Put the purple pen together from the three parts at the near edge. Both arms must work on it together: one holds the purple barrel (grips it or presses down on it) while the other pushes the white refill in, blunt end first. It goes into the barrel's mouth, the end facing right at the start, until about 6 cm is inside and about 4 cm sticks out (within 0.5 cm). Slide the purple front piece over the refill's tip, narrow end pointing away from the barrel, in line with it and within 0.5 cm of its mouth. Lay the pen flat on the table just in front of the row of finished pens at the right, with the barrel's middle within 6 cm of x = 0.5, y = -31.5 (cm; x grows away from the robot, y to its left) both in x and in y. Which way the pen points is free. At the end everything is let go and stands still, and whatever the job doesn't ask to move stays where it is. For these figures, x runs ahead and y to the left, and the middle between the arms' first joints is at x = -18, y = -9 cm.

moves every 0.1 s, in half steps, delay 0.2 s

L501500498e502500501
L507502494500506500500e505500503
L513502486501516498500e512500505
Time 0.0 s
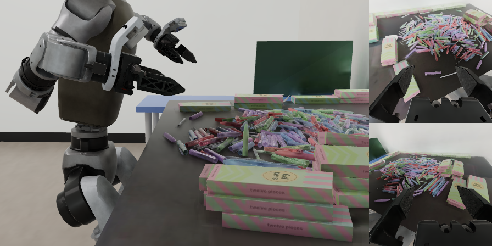C512 R498526428593522528527505404083e429527445 L503521564575552459453498412083e441521569

L521504478501524498500e517498510
L528506472503532497500e524496515
L531510466503538497500e529494516
L533514459505544495500e533494517
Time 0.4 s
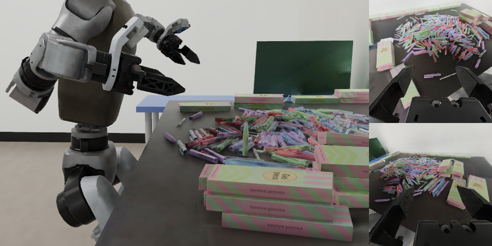C512 R498526428593522528527505404083e429527445 L506522562570551451443499418083e444521570

L532518453505548497500e535492516
L531522449507550496500e540488519
L526526448507554496500e542486518
L520532450508554498500e543484516
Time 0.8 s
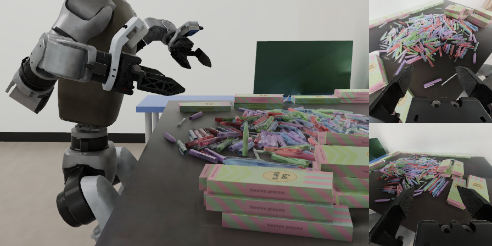C512 R498526428593522528527505404083e429527445 L512525555556552436424503436083e450520573

L517536452510554498500e545482516
L508542457512554499500e543478514
L501544465514554499500e543476514
L496546476515550500500e540472513
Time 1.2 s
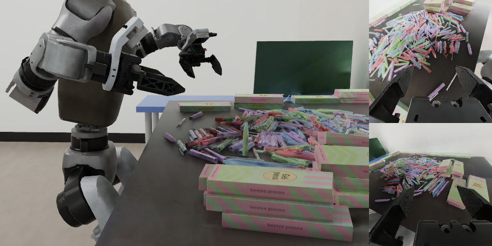C512 R498526428593522528527505404083e429527445 L516531547535556425407507463083e458516576

L490548486516548500500e538472511
L485548498517544502500e535470510
L480546509519542501500e531470507
L476542518517538504500e528470505
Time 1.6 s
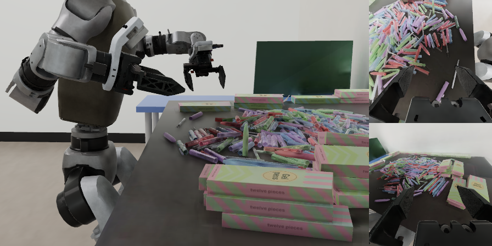C512 R498526428593522528527505404083e429527445 L515540545512564424401508492083e464512578

L476536529519534501500e524470506
L478530534517528502500e520470505
L477524539517524502500e516472504
L477518539515522502500e513476503
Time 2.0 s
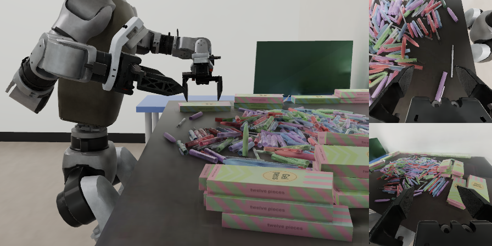C512 R498526428593522528527505404083e429527445 L510548550494573432401505514083e469507579

L481512538513518501500e511478501
L485506532510514500500e509482502
L492500527508510500500e506484500
L498496517506506499500e504490501
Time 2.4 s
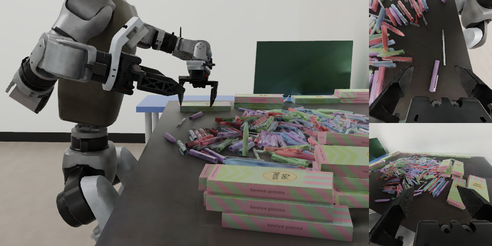C512 R498526428593522528527505404083e429527445 L506552556485579440403500525083e471504579

L504492509e502492501
L507492504
L509492502
L509492502
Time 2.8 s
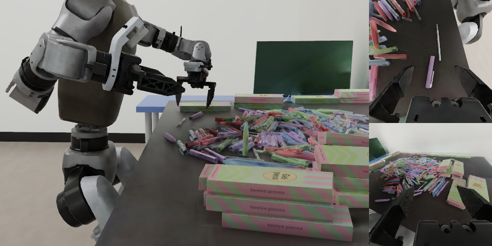C512 R498526428593522528527505404083e429527445 L504552558482580443404499528083e471503579

L509490502
L509490504
L511490503
L511490501
L511490501
L511492501
L511492501
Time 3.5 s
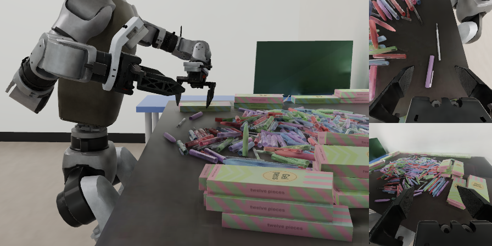C512 R498526428593522528527505404083e429527445 L504552558482580443404499529083e471502579

L511492501
L511490501
L511490501
L510492500
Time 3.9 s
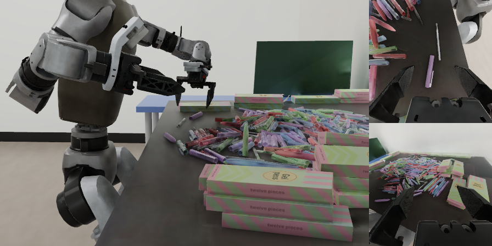C512 R498526428593522528527505404083e429527445 L504552558482580443404499528083e471502579

L510492500
L510492500
L511492501
L509492502
L511492501
L510490500
L509492502
L508492500
L511492501
L511492501
L511492501
L508492500
L508492500
R502500501e502500500 L508492500
R510502506503498497500e504502499 L511490501
R517502512507496496500e510506500 L511490501
R528504520511494495500e516510498 L511490501
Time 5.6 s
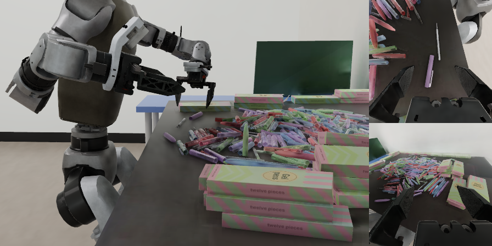C512 R498526428593522528528505404083e430527445 L504552558482580443404498528083e471502579

R538504530515492492500e522512497 L511492501
R547506540519488493500e526514498 L511492501
R556506550521486493500e530516497 L510492500
R560504559523484492500e536516497 L510492500
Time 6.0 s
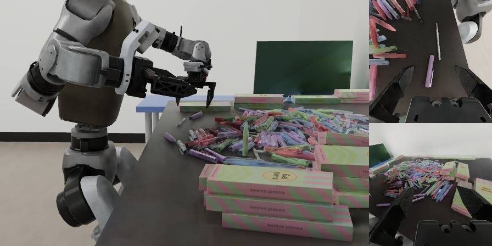C512 R504527433593516533532511406083e433529445 L504552558482580443404499528083e471502579

R565502570523480492500e541516498 L510492500
R568500582525478494500e545518499 L509492502
R567498597526474496500e549516500 L509492502
R564496610526472498500e552516501 L510492500
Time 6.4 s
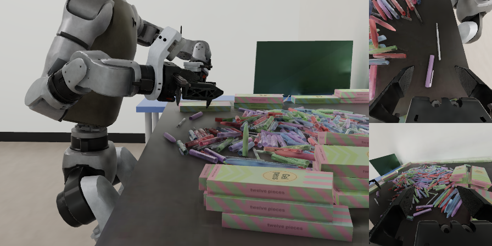C512 R516527444590506544542521411083e440532445 L505552558482580443404499528083e471502579

R559494621524470498500e555514505 L510492500
R552492633521466501500e559512506 L509492502
R545488646517462504500e563508505 L509492502
R532488655514460505500e564504507 L511492501
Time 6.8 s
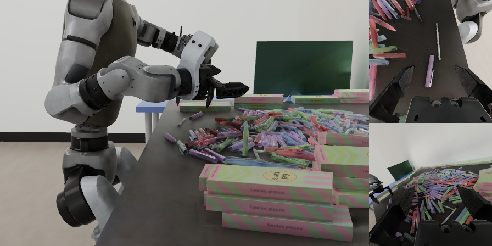C512 R527526463582498558555531423083e450534445 L504552558482580443404498528083e471502579

R517492659510460506500e562502509 L510490500
R501494661504458507500e563498511 L510492500
R485496664498458507500e563496513 L508492500
R470502660492458508500e564492515 L509492502
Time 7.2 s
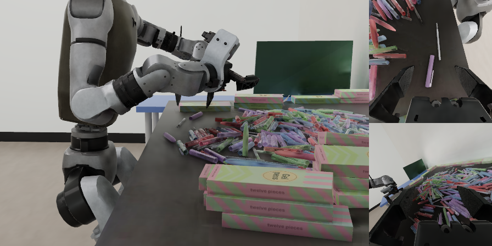C512 R532524489567497574570537439083e461535446 L505552558482580443404499528083e471502579

R454510654485458508500e562488516 L509492502
R441520645481458507500e560486516 L510490500
R432528632476460504500e558482517 L510490500
R426538615472462503500e554480518 L511490501
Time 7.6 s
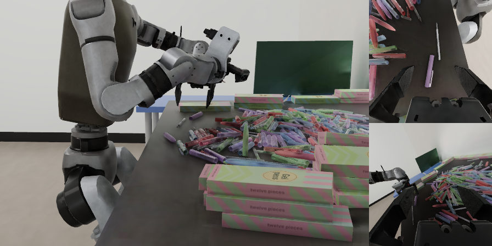C512 R526526514548506588581536453083e472533448 L504552558482580443404498528083e471502579

R422546600467466500500e552478518 L511490501
R421554581465468499500e548478519 L510490500
R425558564464472495500e544476518 L510490500
R431562546463474493500e539476517 L511490501
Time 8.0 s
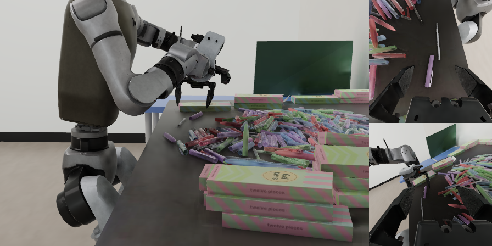C512 R514534530530524592589528464083e481529451 L504552558482580443404498528083e471502579

R436564532462476489500e537476516 L511490501
R447562519464480486500e533476517 L511490501
R453560510466482488500e531478515 L510490500
R463554501468484487500e526478514 L510490500
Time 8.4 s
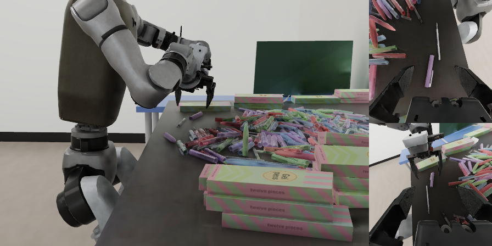C512 R504545535519543588595515472083e487526453 L504552558482580443404498528083e471502579

R470548495472486486500e524480513 L511492501
R480538493476490487500e519482512 L511492501
R486530493481492488500e515486509 L511490501
R495520495487494491500e512488507 L510490500
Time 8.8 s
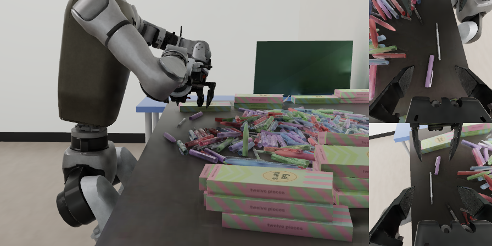C512 R498555534515558580597505478083e491523455 L504552558482580443404498528083e471502579

R498508499492496492500e510492506 L510492500
R502498501497498495500e507494504 L509492502
R503492503 L509492502
R503490505 L510492500
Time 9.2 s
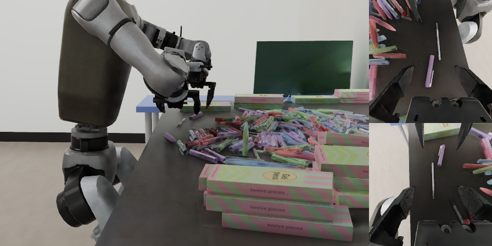C512 R497559532516563576598500480083e492521456 L504552558482580443404499528083e471502579

R504490507 L510490500
R504490507 L511492501
R504490507 L511490501
R506488507 L511490501
R506488507 L510492500
R505492505 L510492500
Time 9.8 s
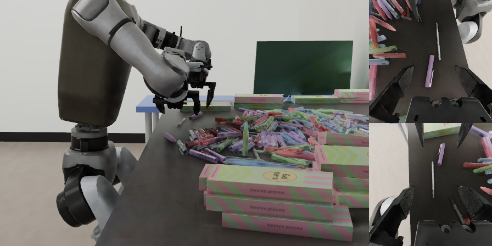C512 R497559532515563576598500480083e492521456 L504552558482580443404498528083e471502579

R503492503 L510492500
R503492503 L511492501
R503492503 L509492502
R503492503 L509492502
R503492503 L510490500
R503492503 L510492500
R503492503 L511492501
R503492503 L511492501
R503494503 L511492501
R502496501 L508492500
L510492500
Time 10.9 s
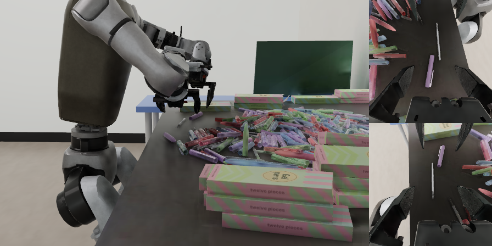C512 R497558532516563576598499480083e493521456 L505552558482580443404499528083e471502579

L510492500
L509490502
L508492500
L510492500
L511490501
L511490501
R501508504500500500460 L513496495499500494460
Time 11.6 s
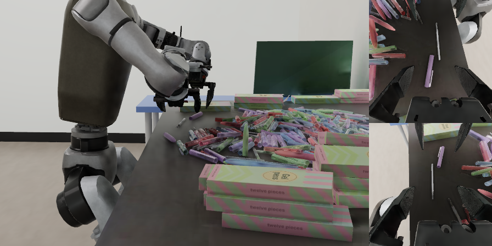C512 R497558533516562576598499480083e493521456 L504552558482580443404498528083e471503579

R500516508500500500460 L516502490499498494460
R500526510500500500460 L516514488499498496461
R498532509500498500475 L516520488501498496480
R497536505500500500487 L515524492501500496492
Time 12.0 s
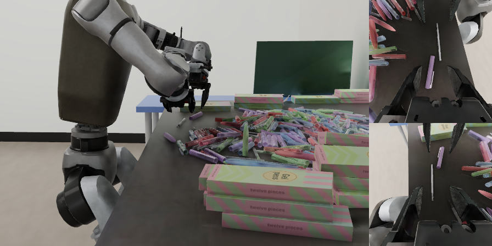C512 R497559534516562577598499480039e492522457 L505554557482580442404499528038e472504579

R497536505 L512524497e515506494
R497530503 L512520497e516502496
R498524500 L509514502
R496520499 L506510500
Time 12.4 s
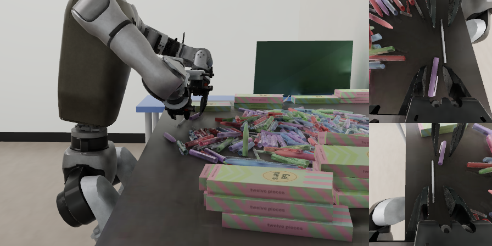C512 R497564535516562577598499480027e491523457 L506559555482580443404499529031e473506578

R496518499 L508506500
R496516499 L511502501
R494512501 L510502500
R494510501498498500474 L508502500500498498470
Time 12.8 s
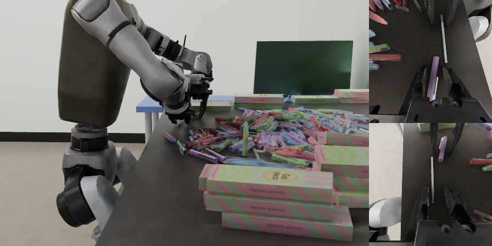C512 R498567534516562577598499480027e490524458 L506561555482580442404499529030e474507577

R494508500498498500474 L506502500500498498470
R495508497498498500486 L502500501502498501484
R497508497 L501500504502498501490e506488500
R497508497 L501500504502498501490
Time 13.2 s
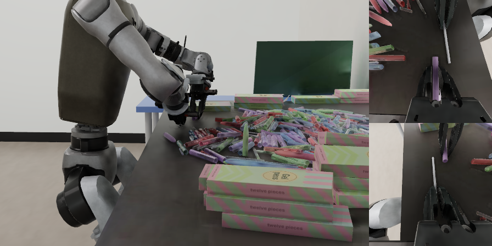C512 R497567535516561577598500480005e490524458 L507561555484580441404502528011e474507577

R497506497 L499500504500498502490
R498500492 L499502504
R498492490
R496486483498498499496 L500498502501498498490
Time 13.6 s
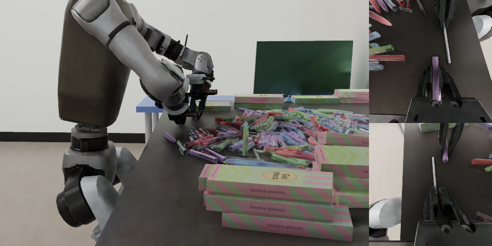C512 R497567535515562577598500481005e490524457 L507561555484580442404502528011e475506577

R495482479500496500496 L500494502
R495482479 L500492502501496496490
R492484477 L500486500500496492490
R492486475 L499480496499496488490
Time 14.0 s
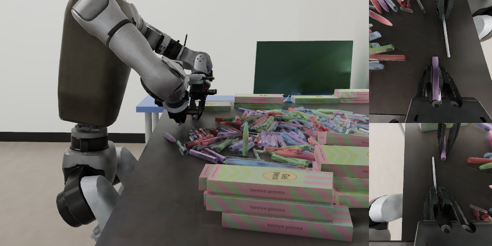C512 R498564531516562577598498482005e491522454 L507561555486580442404503527011e474505578

R493490473500496500496 L504476493499498486490
R491492473 L511472487495498481490
R491492471 L511474485495496481490
R494492475500496502496 L506476484495496481490
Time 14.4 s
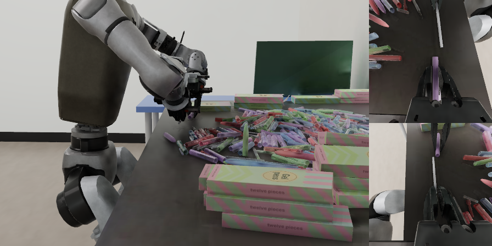C512 R497562526514562577599498483005e491520449 L504559555490581442404506526011e471501580

R492492475 L509476479495498481490
R493496473502496501496 L508478482495496481490
R493496473 L508480482496496483490
R493496473502496501496 L504482483496498483490
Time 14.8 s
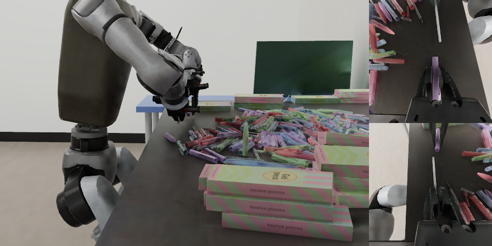C512 R496561521513563577599499484005e490518444 L502557553498581441404515524011e469496580

R491498471 L505482480495498481490
R493500471500496502496 L502484483498500482490
R489500474 L501486481498498482490
R489502472500494500496 L501488479498498482490
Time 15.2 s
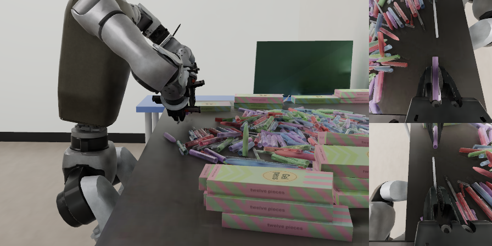C512 R496560516512562578599499486005e488516439 L501556550506579439405523521011e467491580

R489502472 L500490482498498484490
R490502469 L500492482498498484490
R490502469 L496494483498498484490
R491502471500496502496 L496494483499498486490
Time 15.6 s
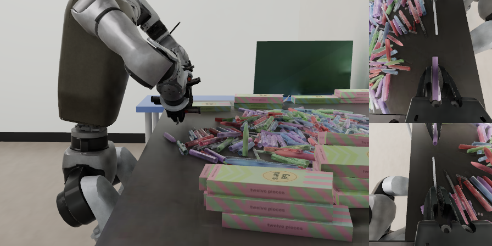C512 R496560511511562578599499487005e486513435 L500555547514578439407532519011e467486580

R493504471 L496496483499498486490
R492504469500496502496 L496496483498498484490
R491504471 L494498485499500486490
R490504469 L494498483499498486490
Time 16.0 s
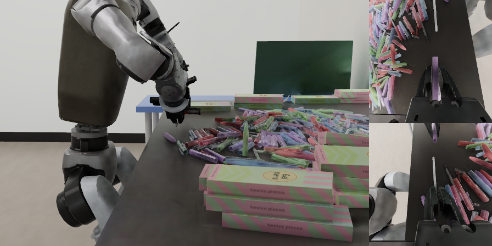C512 R496560505510562578599499489005e483510431 L498555544522575438410540516011e468483579

R490504469500496502496 L493498481498498484490
R491506473 L492498485499498486490
R491504480 L492498484499498486490
R493508481 L491500482500498485490
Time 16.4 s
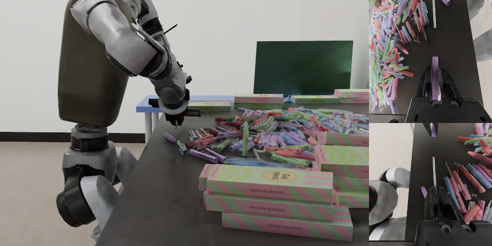C512 R495559501508561579600499490005e480508427 L497555541529572437413547514011e468482579

R496508483 L492500485499500488490
R494508491 L494500485499500488490
R495508495 L494500483499498488490
R495508497 L491500482499498488490
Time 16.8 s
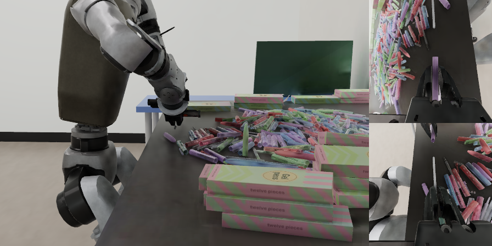C512 R495559499508561579600499491005e479507426 L496555539535569437417554513011e468483579

R494508500 L493500481497498488490
R496508499 L494500483497498488490
R496508499 L494500483498498490490
R496508499 L494500485500500492490
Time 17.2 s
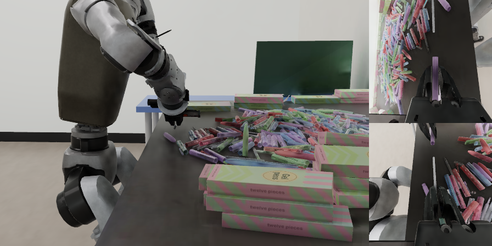C512 R495559499508561579600499491005e479507426 L495555536541566437421560511011e467484580

R497508497 L495500489499500494490
R497506497 L495500489499500494490
R497506497 L495500489499500494490
R498506499 L495500487499500494490
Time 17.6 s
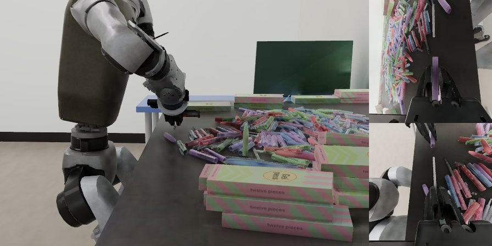C512 R494559500508561579600499491005e479507427 L494556535545564438423563510011e466486580

R496506499 L495500487497500495490
R496506499 L495498487497500495490
R496506499 L495498487499500494490
R496506499 L495498487499500494490
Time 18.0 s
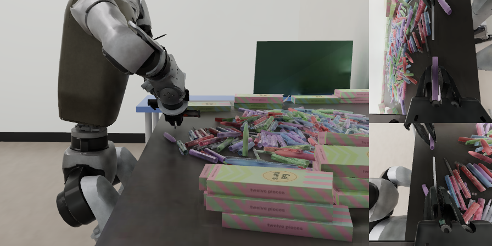C512 R495559500508561579600499491005e479507427 L494556533548562438426566509011e465488581

R496506499 L497498486497500495490
R496506499 L497500486497500495490
R496506499 L495500487
R496506499 L495498487499500494490
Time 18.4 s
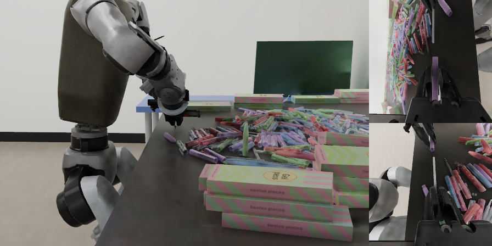C512 R495560500508561579600499491005e480507427 L494557532550560438428569508011e464490581

R495506497 L495498487
R497506497 L495498489
R497506497 L496498493
R497506497 L496496493
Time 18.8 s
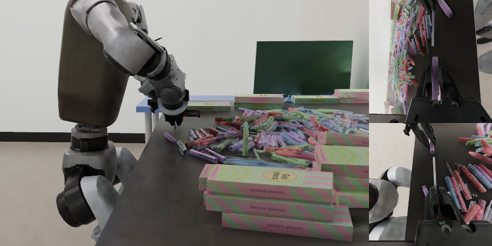C512 R495560501508561579600499491005e480508427 L494557531552559438430571508011e463491581

R497506497 L496496493
R497506495 L496496493
R497506495 L497498495
R497506497 L497498495
R497506497 L497498495
R497506497 L497498495
R497504497 L497498495
R497504497 L497498495
R497504497 L497498495
R497504497 L497498497
R497504497
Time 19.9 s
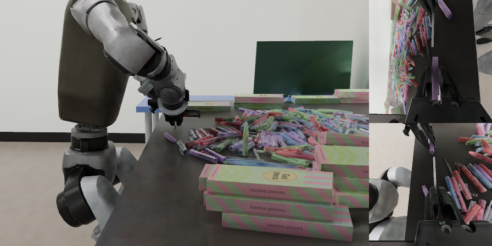C512 R495560501508561579600499491005e480508427 L493557530552559438430571508011e463492581

R497504497
R498504499
hold
hold
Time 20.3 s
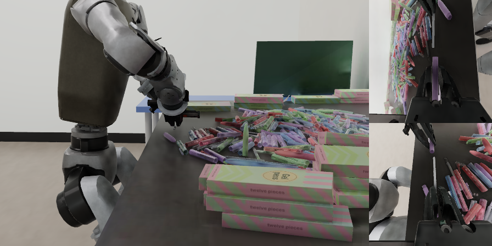C512 R494560500507561579600500491005e480508427 L493557530552558437430571508011e463492581

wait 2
R497500505
R494500510
R494500510
R495498512
R497498513
R497498513
